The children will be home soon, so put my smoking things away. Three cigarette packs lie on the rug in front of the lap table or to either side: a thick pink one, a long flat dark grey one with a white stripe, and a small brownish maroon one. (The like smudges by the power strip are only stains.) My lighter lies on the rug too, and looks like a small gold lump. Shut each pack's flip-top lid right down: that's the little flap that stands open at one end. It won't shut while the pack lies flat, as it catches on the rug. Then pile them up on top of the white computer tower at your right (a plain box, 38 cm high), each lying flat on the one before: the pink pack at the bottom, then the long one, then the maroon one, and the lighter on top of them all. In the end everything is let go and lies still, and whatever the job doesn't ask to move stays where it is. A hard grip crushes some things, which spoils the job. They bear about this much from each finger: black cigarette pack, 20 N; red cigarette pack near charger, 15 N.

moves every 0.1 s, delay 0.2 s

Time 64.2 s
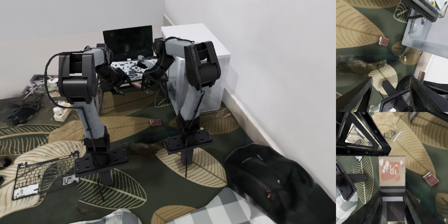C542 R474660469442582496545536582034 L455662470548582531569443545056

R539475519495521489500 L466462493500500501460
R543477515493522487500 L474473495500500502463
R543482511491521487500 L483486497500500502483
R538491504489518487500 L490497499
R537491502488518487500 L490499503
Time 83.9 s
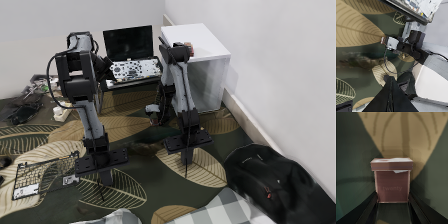C542 R491734487476597497482499598043 L445649467549582531569443545000

R500500497
R499500497
R499500497
R500500497
R500500497
R500500497
R499500497
R500500497
R500500497
R500500497
R499500497
R500500497
R500501497
R500500498
R500500498
R500500498
R500500497
R500500498
R500500498
R497486497499502500500 L500500500500500500507
R495471495499504501500
R495468496499504501500
R490459501500508502500
R486457502500513503500
R487461500499513502500
R485459497498516503500
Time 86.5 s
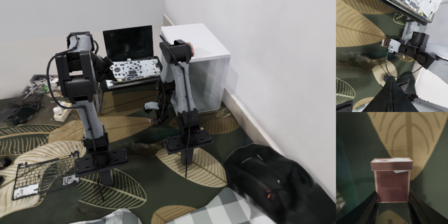C542 R490726484475597494484502599043 L445649467549582531569443545000

R486458494496520504500
R487460494496519504500
R488456495495521506500
R490454495494522506500
R492459497495520506500
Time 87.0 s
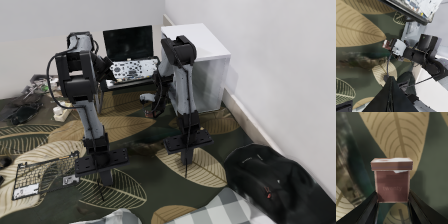C542 R485712481471596495501505600043 L445649467549582531569443545000

R493455499496521507500
R494452501496522508500
R495456504497519507500
R497452506497520508500
R499450507497522509500
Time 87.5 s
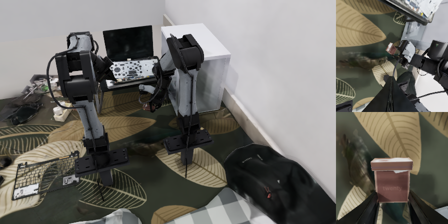C542 R483698477465593494522515596043 L445649467549582531569443545000

R500455507498520508500
R499452506498521508500
R498450504497521508500
R498459505499518507500
R497458503499517507500 L502501500500501500500
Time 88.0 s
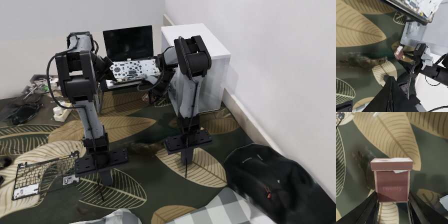C542 R483685476458591496541523588043 L445649467549582531569443545000

R496458500498518508500 L504501500
R495456499499518508500 L512501501500504500540
R494455500500518508500 L519501501500507500540
R494461500500515507500 L530502502500510500538
R494467500500513506500 L533502504501511500517
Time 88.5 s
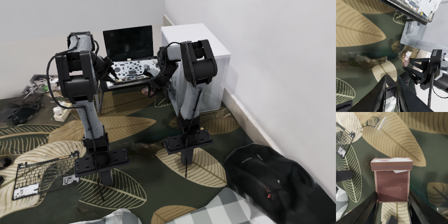C542 R483673472452588498555532577043 L446649467549582530569443543029

R495475503501510505500 L524501505501508500509
R494477504503507504500 L520499507502507500500
R494478506504506504500 L518499507502506500500
R494478508506505504500 L519499506502506500500
R494478509507505505500 L518499506501506500500
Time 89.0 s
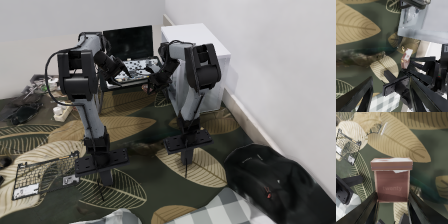C542 R483667469450586499563537568043 L457650468553582522574443535056

R494479510507504505500 L514498506501505500500
R494480510507503504500 L512498506501504500500
R495481510507503504500 L509499504
R495482511507502504500 L509499504501502500500
R495482512508502504500 L509499505501502500500
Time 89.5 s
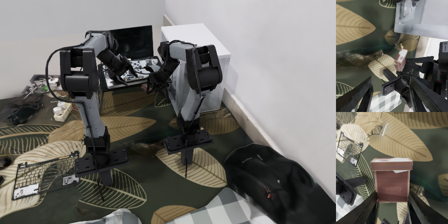C542 R482665468449586499565539565043 L462650469554582519577442529056

R495482512508502504500 L508499506
R495482513508502504500 L507499506501502500500
R495482512508502503500 L506499505
R495482513508502503500 L505499504
R496483513508502503500 L504499503
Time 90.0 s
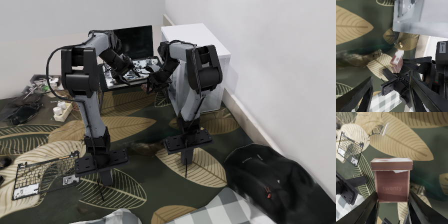C542 R482665468449586499565540565043 L465650470555582517577442527056

R496483513508502503500 L502499503
R496484512508502503500 L502499503
R496484513508502503500 L502499503
R496484513508502503500 L501499502
R496484513508502503500 L501499502
R496484512508502503500 L501499502
R496484512508502503500 L501499502
R497485511508501503500 L501500502
R497488510507501503500
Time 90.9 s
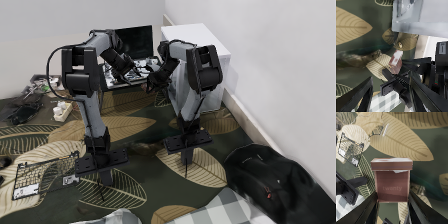C542 R482664468449586499565539565043 L466650471555582518577442527056

R497489510506501502500
R497489510506501503500
R497489510506501503500
R497489510506501503500
R497489510506501502500
R497489510506501502500
R497490510506501502500
R498491508505501502500
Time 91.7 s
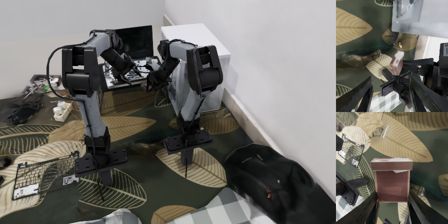C542 R482663468448585501565539565043 L466650471555582518577442526056

R498492508505501502500
R498492508505501502500
R498492508505501502500
R498492508505501502500
R498492508505501502500
R498493507505501502500
R498495505503500501500
R499498503
R500500502
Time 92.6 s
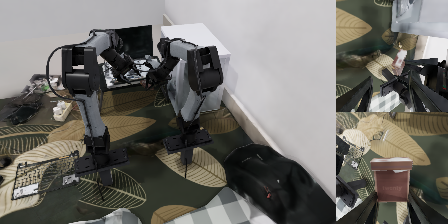C542 R481661470447584504565538566043 L466650471555582518577442526056

hold
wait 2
L505504502
L511509505
L515513507
L516517507
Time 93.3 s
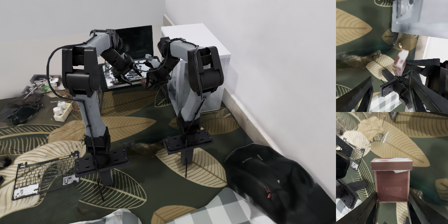C542 R481661470446584505564537567043 L467650471555582518577442526056

L512519506
L509521504
L502521501
L498521499
L495520498
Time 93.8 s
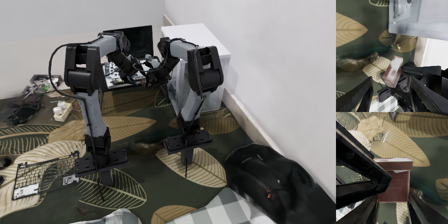C542 R481661470446584504564537567043 L473654474555581518577442525056

L493518498
L491514501
L491512502
L488510505
L487508505
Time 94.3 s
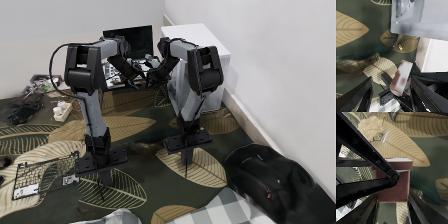C542 R481661470446584504564537567043 L473659474555582518577442525056

L486506507
L485504508
L484503509
L484504508
L484503507
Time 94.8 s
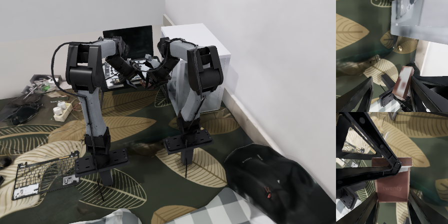C542 R481661471446584505564537567043 L470660477557580518576441525056

L485502506
L487501504
L488502503
L490506499
L491510497
